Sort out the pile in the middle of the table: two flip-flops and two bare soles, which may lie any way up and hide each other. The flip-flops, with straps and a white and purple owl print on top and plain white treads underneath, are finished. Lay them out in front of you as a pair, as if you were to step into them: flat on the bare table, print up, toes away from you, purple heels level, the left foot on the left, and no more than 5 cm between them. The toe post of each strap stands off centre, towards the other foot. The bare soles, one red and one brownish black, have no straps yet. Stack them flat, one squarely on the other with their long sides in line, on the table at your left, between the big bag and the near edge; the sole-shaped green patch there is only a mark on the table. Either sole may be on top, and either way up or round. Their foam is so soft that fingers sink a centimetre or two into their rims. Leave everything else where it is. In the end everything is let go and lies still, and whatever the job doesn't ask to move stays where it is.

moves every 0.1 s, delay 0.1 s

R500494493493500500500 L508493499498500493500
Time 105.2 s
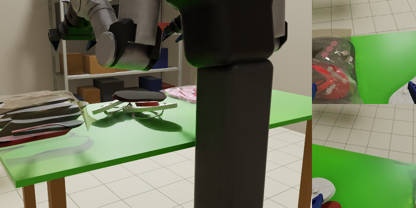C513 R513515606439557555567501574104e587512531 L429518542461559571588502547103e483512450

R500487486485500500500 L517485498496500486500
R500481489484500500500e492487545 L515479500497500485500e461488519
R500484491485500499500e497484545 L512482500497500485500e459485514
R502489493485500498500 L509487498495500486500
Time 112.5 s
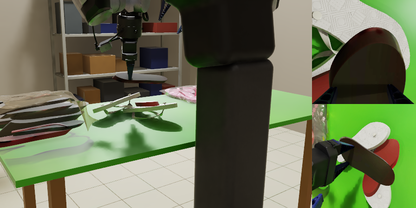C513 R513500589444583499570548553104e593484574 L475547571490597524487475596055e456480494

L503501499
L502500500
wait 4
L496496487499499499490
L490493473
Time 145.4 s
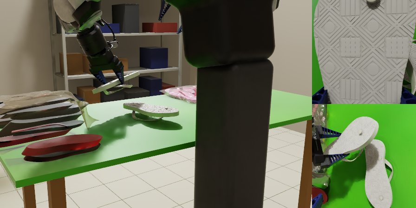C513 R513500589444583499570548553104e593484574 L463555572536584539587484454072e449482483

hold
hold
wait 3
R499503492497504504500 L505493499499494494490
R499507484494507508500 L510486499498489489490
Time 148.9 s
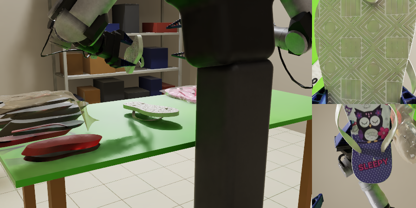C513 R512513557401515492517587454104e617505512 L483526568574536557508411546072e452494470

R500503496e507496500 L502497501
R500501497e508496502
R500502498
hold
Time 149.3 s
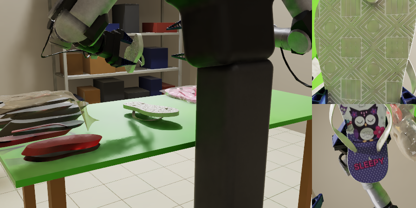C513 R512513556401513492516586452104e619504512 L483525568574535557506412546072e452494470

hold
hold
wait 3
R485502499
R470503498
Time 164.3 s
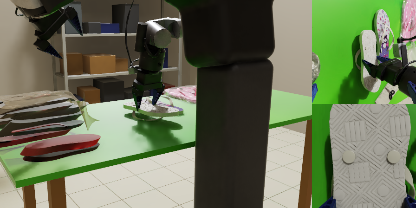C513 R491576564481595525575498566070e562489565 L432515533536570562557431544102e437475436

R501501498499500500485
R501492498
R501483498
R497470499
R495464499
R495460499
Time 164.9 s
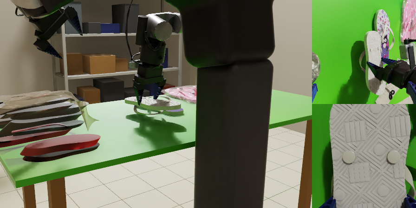C513 R492569564482595524575498566070e562487568 L432515533536570562557431544102e437475436

R496458499
R496474500e500497503
R496491500e501503498
R500499497
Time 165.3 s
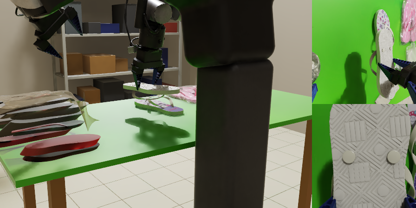C513 R491557564481595524575498566070e562483571 L432515533536570562557431544102e437475436

R499498498
R498498499
R498499499
R499499499
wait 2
R499499499
R499499499
hold
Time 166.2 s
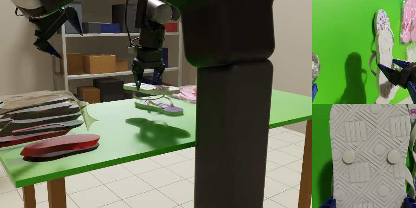C513 R491557564481595524575498566070e562484570 L432515533536570562557431544102e437475436

hold
hold
hold
R497492498499497508490 L507501501497498495460
R495485496497494515490 L514502501494495490460
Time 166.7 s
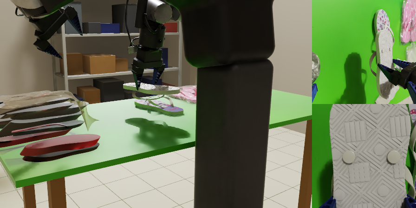C513 R491556564478595524575501566070e564484571 L432515533537570561556431545096e437475436

R497485495496493517490 L515502502493495488461
R497486495497492517490 L514501501494496488480
R498488495497493517490 L511501502494495488492
R498488496497493518490 L511501502493495488500
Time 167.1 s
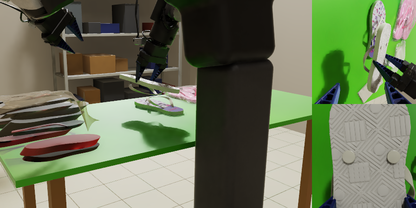C513 R489550562454587516565521573070e580484574 L438516533544569558540427556051e437476439

R499489496498493518490 L511501502492495488500
R499490497498494517490 L510501501492495488500
R499491496498494517490 L510501501492496488500
R498490497499494518490e536503488 L510501502492496488500
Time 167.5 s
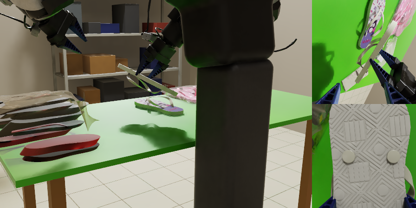C513 R487545561431572507548539578070e597484573 L442516533552567553523429567051e437476442

R500491497499495518490e532504486 L509501502492495488500
R500492498498496518490 L509501501492495488500
R500494500499496517490 L509501502492496489500
R500493500500496517490 L510501502491496489500
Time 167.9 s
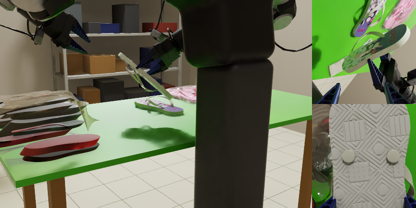C513 R486540559413549500529551581070e610485568 L446516533560563549506435576051e436477446

R500493500500496517490 L510501502491496489500
R501494500500496517490 L510501501491496489500
R501496498500497517490 L510501501491496489500
R501496497500497517490 L510501502491496489500
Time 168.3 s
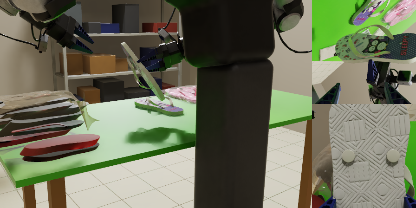C513 R485534559403524494508556583070e614487565 L450517533567559545491447584051e437477449

R500495496500497517490 L510501502490496489500
R500495497500498517490 L511501501490497489500e498496509
R500494496500498517490 L511501501490497489500e498496507
R500495497500498515490 L508502501490497492500
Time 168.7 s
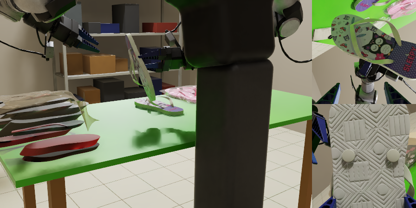C513 R484529557401496490490555583070e611492560 L454517533574554540479462590051e437477452

R500498498500499510490 L507501501494498494500
R499497499501500507490 L507500502496499495500
R499496498501499506490 L507501501496499496500
R499495499500499506490 L507501501497499497500
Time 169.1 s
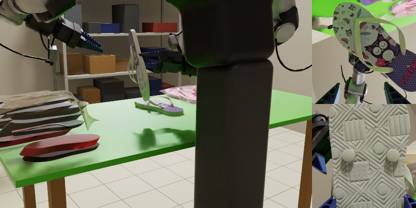C513 R484527556402481489480552583070e607497557 L457517533577551538473472592051e437477454

R499496499500500506490 L506501501497499497500e498496500
R498496498500500506490 L507501501497499496500e497495501
R499496499500500506490 L505501500496499497500
R499497500500500503490 L503501500497500498500
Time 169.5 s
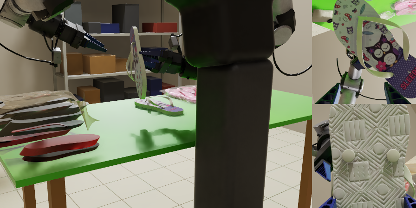C513 R484525555405472488475550583070e604499555 L460517533579549537471478593051e436477454

hold
hold
hold
hold
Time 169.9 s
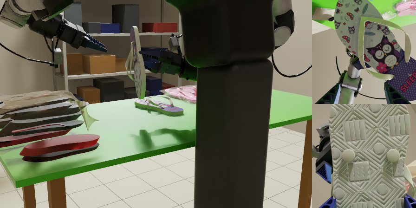C513 R483524555405471488475550583070e603500555 L460518533580548536471480593051e436477455

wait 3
L512508506
L523515511
L527517509500501501500
L526517509
L525516509
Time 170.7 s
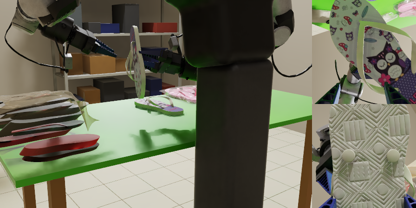C513 R483524555405471488475550583070e602500555 L468523538579549536471479593051e438480455

L522514507
L517511506
L511508504
L509506503
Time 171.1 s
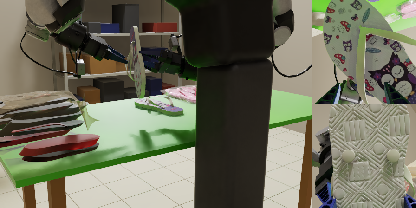C513 R483524555405471488475550583070e602500555 L476528541580549535472479593051e441484457

L509506503
L509506503
L507505502
L505504502
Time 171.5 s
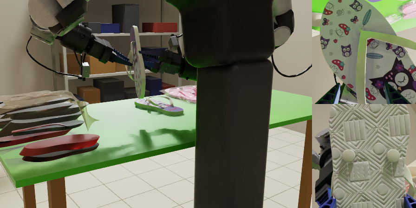C513 R483524555405471488475550583070e602500555 L480530542580549535472479593051e442486457

L505504501
L505504501
L505504501
L504503502
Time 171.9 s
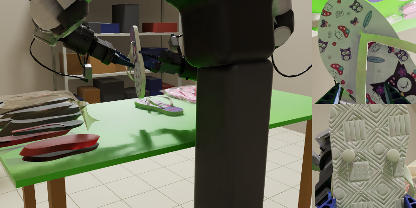C513 R483524555405471488474550583070e602500555 L482531543580549535472479593051e443486458

L502502501500500500460
L501501500500500500460
L500501500500500500463
L500501500500500500482
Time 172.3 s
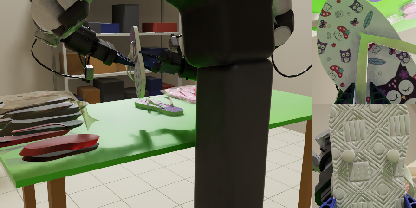C513 R483524556405471488475550583070e602500555 L483532543580549535472479594014e443487458

L500501500500499500490
L499501500500499500490
L499500500500500500490
hold
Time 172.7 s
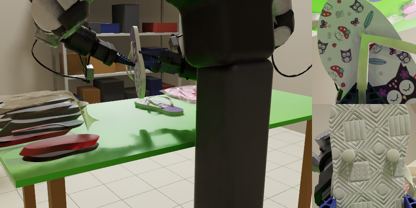C513 R483524556405471488475550583070e603500555 L483532543580549535471479593010e443487458

hold
hold
hold
R500500500500500500534
R500500500500500500534
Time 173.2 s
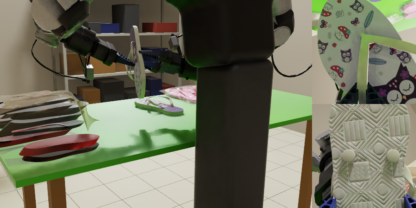C513 R483524556405471488474550583075e602500555 L483532543580549535472479594010e443487458

R500501500501500500524
R500501500501500500506
hold
R501502501
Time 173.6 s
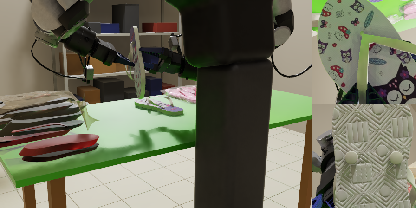C513 R483524555405470488474549583103e603500555 L483532543580549535472479594010e443487458

R501502501
R515506503 L492499500502501502491
R529510505 L483497501503501504491
R526513505 L483497501502501503491
R526511505499499497500 L490503505505502505491
R531510508498499495500 L495508510507503508491
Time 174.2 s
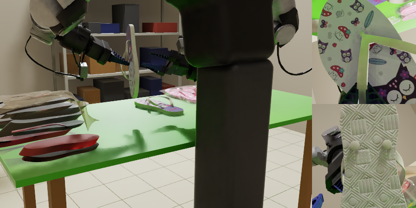C513 R492526557405470488474549583103e607498555 L477532544578551536475473593010e442485459

R534512509499499494500 L497508512508504508491
R529506513497498491500 L497509512509506510491
R527502520496497486500 L497511512509506512491
R517499514498498490500 L499506508506504507491
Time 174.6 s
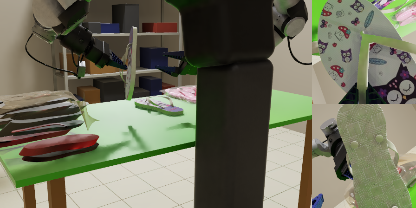C513 R505529564403481487478554581103e616490559 L475536549573558538486459590010e442485462

R512497513498498490500 L500506507507505508491
R514497517496497486500 L498509510510507512491
R514495522497497485500 L500509512511508513491
R512495519497497486500 L500509512510508513491
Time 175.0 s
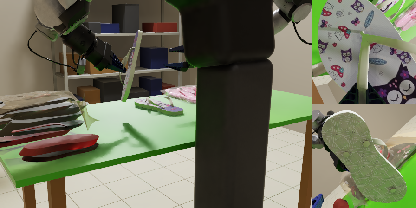C513 R511527572401498484486561578103e622477566 L474539553566564539501446584010e443485464

R511495518497498487500 L500509511509508513491
R510496517497498487500 L500508511509509513491
R509497515498498487500 L501508510509509513491
R508496516498498488500 L501508510509509513491
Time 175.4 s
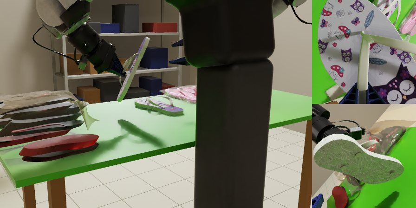C513 R515525580403516481496566575103e623463573 L473543557558570541523438575010e443485467

R507496515497498488500 L501508510509510513491
R508497517498499488500 L500508510508510514491e505504506
R508497517499499489500 L500508510508510514491e505504506
R508498517499499490500 L502507510508510513491
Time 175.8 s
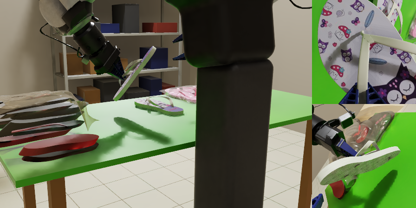C513 R518522586408531477506569572103e622453576 L472547562548576543546436562010e444485469

R508497517499500491500 L500508509507510513491
R508497516499500491500 L501507510507510513491
R508497515498500491500 L500508510506510514491
R507497516499500492500 L502509510506511514491
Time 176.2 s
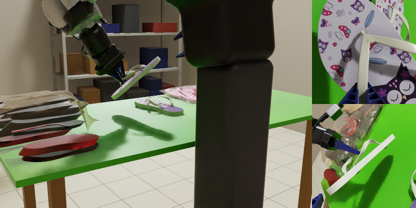C513 R520520592413542475514570570103e619447579 L471551566538581545567442547010e445485471

R507498516499500493500 L501509510506511514491
R507498515499500493500 L501509509505511514491
R507498514499500493500 L501509510505511514491
R507498513499500494500 L501509511505511514491
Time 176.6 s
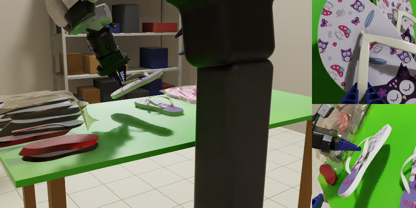C513 R522519598418551474521570569103e617443580 L470555570528584547584455530010e446485474

R506499512499500495500 L501511510504511514491
R506499512499500495500 L500511510503512515491
R506499511500500496500 L499513510503512515491
R505499510500501497500 L499513511503511514491
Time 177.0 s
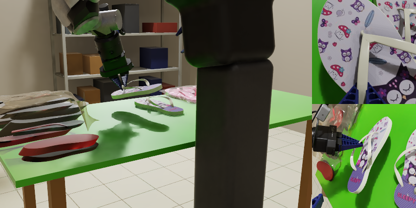C513 R524517603422556472525569568103e614442581 L469559575517586548596474513010e449485479

R505500507 L499517510502511514491
R504500506500500498500 L499518511502511515491
R503502504 L500512506501506508491e510506507
R502502502 L501511502500502503491e508507502
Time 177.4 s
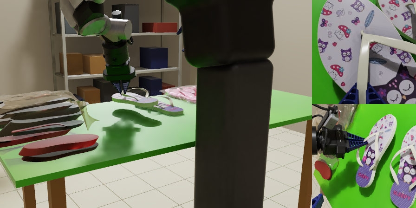C513 R525516605423557473527568568103e613442582 L469565579507587549600494497010e452486484

R503503501 L499514500500501502491
R503502501 L501515499500502502491
R502502501 L500513499
R502502501 L500510499499501501491
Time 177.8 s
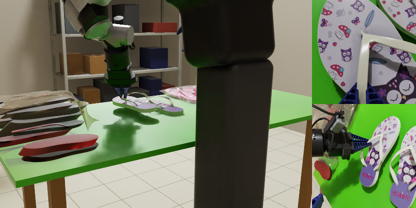C513 R525516606423558473527568568103e613442582 L469570580505587550600497494010e455488485

R503503501 L500508499
R503503501 L500507500500500501491
R502503501 L501506500
R502503501 L501507499500501501491
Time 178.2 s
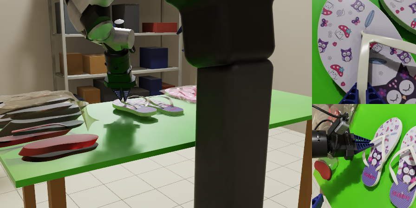C513 R525516606423558473527568568103e613442582 L469572580504587550600499493010e456489485

R503502500 L501508499
R503502500 L501505499
R502502500 L501503499
R502503500
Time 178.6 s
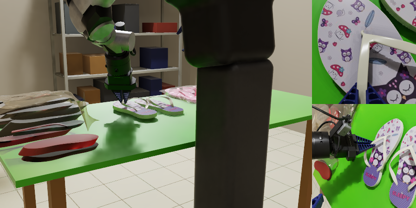C513 R525516606423558473527568568103e613442582 L469574580504587550600500493010e457489486

R502503500
R502503500
R502503500
R502503500
R502502500
R502502501
R502502501
R502502500
R501502500
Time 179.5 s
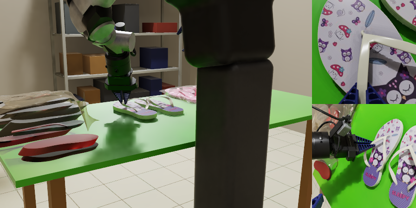C513 R526516606423558473527568568103e613442582 L469575580504587550600500493010e457490486

hold
R501502500
R502501500
R502501500
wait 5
L500500500500500500540
L500500500500500500540
L500500500500500500531
L500500500500500500512
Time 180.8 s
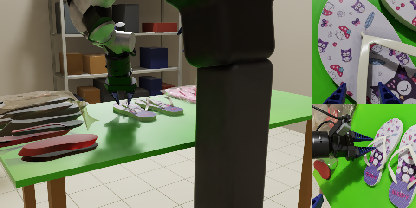C513 R526517606423558473527568568103e613442582 L469575580504587550600500493042e457490486

hold
hold
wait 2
L499484491
L498468483
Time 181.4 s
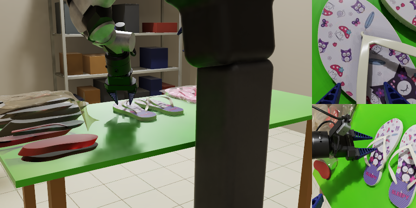C513 R526517606423558473527568568103e613442582 L469574579504587549600500493049e456489485

L497458481
L500455480
L500454478
L500454478
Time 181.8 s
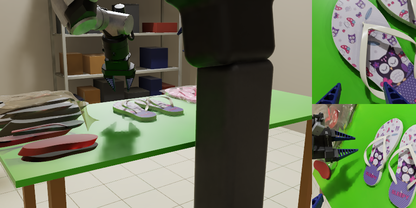C513 R526517606423558473527568568103e613442582 L468557570504587549600500493049e447485476

L500473488e492495488
L500491498e500502496
hold
hold
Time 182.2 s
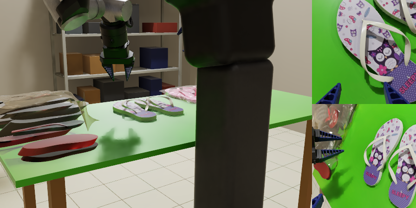C513 R526517606423558473527568568103e613442582 L468548566504587550600500493049e443482472

hold
hold
hold
hold
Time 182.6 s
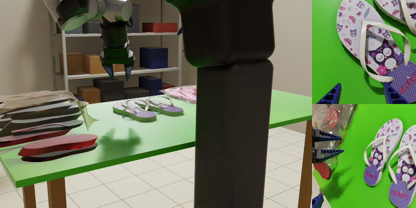C513 R526517606423558473527568568103e613442582 L468548566504587550600500493049e443482472

hold
hold
hold
hold
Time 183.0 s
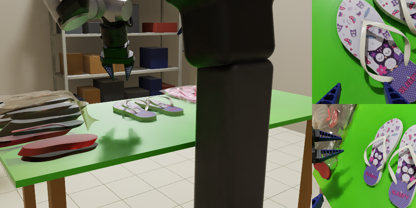C513 R526517606423558473527568568103e613442582 L468548566504587550600500492049e443482472

hold
hold
hold
hold
